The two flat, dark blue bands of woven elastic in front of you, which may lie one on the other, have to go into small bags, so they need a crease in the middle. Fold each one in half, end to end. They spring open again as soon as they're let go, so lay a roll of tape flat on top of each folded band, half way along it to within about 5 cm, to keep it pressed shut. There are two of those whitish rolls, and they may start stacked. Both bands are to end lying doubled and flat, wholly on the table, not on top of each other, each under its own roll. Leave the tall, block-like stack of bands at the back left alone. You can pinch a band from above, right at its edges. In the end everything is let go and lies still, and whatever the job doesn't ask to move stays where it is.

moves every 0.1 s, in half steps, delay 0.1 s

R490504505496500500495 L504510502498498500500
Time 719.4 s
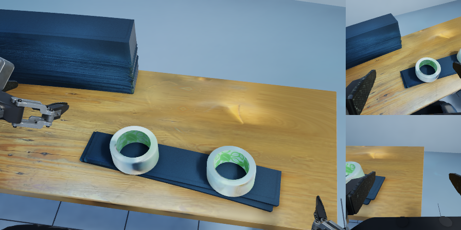C549 R579671347506528596600502494101e609682196 L448630372537559572589501454100e372578241

R479506512490500501500 L510522505496496502500
R451510528478500502485e500516596 L523552508492490503483e535446535
R432512540470502501488e539476648 L535574511488484503483e549432559
R407510554462500501476 L543606512481480506470
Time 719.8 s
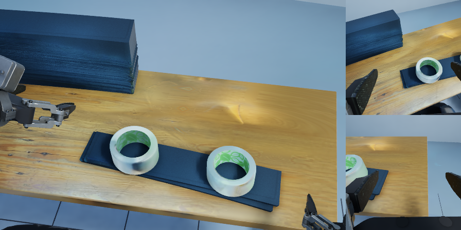C549 R573674350506540591600503492091e609682208 L450635374532561572591499459092e375573245

R398516559456500498482 L551618517479480506479
R402510564458500498475e485426714 L555624515479480508468
R408510562462500499483e456434683 L551622517481478508477
R435508553470502497482 L545614516483482507484
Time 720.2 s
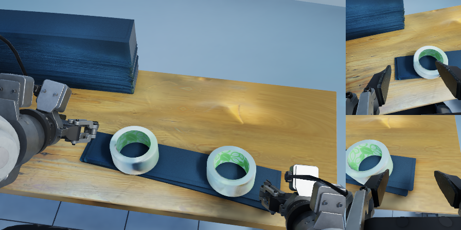C549 R553679360506567574600502490063e612670247 L459657378518571568597499475057e389564265

R444510541474502500489 L539608513484484505494
R469510527482502500491e506408569 L525588512488488503500
R490498523490502495495 L519570510492492503500e527534561
R499502510 L509546507496492502500e506536541
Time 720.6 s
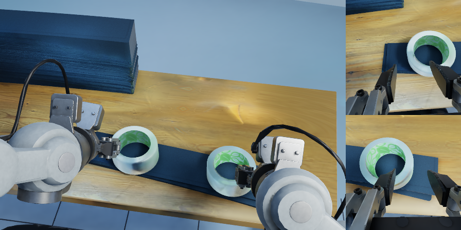C549 R543681367506578562599501490048e608656267 L466676380509578562599500486046e403564284

R498500504 L510530505
Re518468502 L504512502
Re518468502 L500504502
R506498503
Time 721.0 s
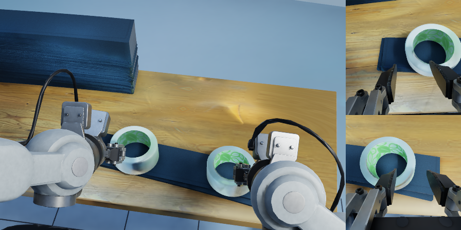C549 R542681367507579561599500489046e608652269 L467681381507579561599500488046e404569289

hold
hold
hold
hold
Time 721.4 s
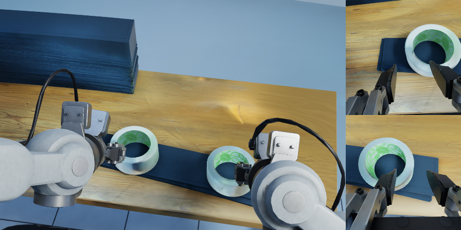C549 R542681367507579561599499489046e609651269 L467681381507579561599500488046e404569289

hold
hold
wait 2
R499508506 L501506510
R501516514 L500514520
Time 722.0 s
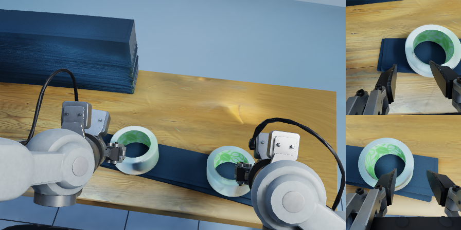C549 R542682368507579561599500489046e609649270 L467682382507578562599500488046e404570290

R502532526e505476507 L503528538
R501544534e507470509 L503538553e511540539
R513540535 L502540548e507544537
R509536531 L501540536
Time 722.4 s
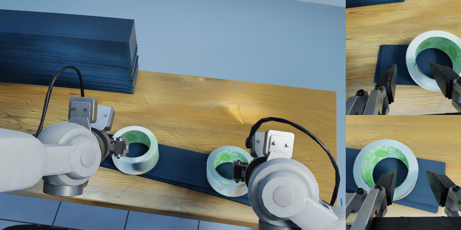C549 R543688374507579561599500489046e610646271 L467688390507578562599500488046e407574295

R500524520e503474510 L502528522
R499518510e509460509 L501518514
R505502507502500498460 L501508506500500500460
R504502502500500500460 L502502502500500500460e492512501
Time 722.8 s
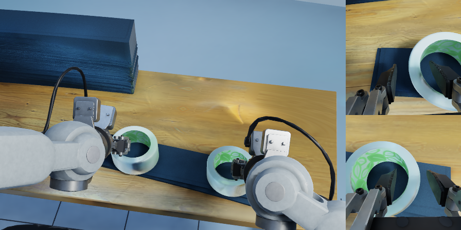C549 R543692377507579561599500489041e610643272 L467692393507579561599500488041e408578298

R500502500500500500465 L502500500500500500465e490510499
R498500500500500500484 L498502500498500500484
R498500500500500500483 L498502498498500500486
R498500500500500500484 L498502498500500500486
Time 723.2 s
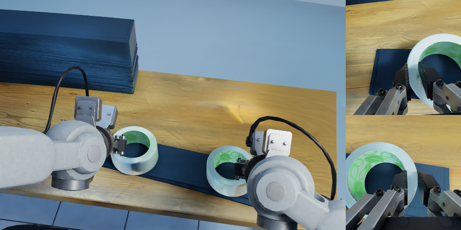C549 R543692377507579561599500489017e610642272 L468692394507579561599500488014e407579299

L498500498500500500486
hold
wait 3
R498490500 L500490500
R498480500 L500480500
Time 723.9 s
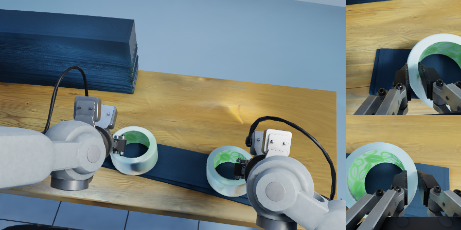C549 R543692377507579561599500489017e610641272 L468692393507579561599500488014e407579298

R506466505e512454505 L493466505
R515454511e516440505 L489456511
R546462528 L462466527e468504479
R565482538 L440482539e462514481
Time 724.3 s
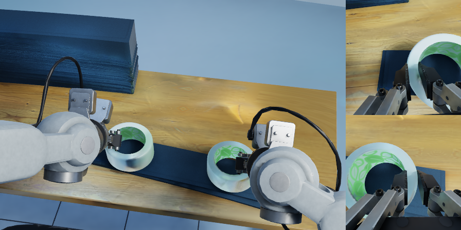C549 R545686379505579561600501490017e612635273 L464686394507579560599501487014e404578295

R594498548 L409492552
R606498555e526462480 L399496555
R611496558e523454484 L388496560
R613494560 L390492561
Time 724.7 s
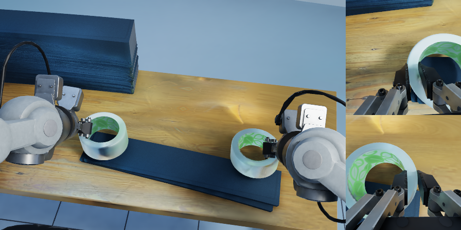C549 R559687387505579561600501490017e616631270 L448687402508579560599500487014e397581292

R602496553 L399494555
R596498547 L405496552
R583500541e504462500 L420498545
R575500539e500456504 L426498542
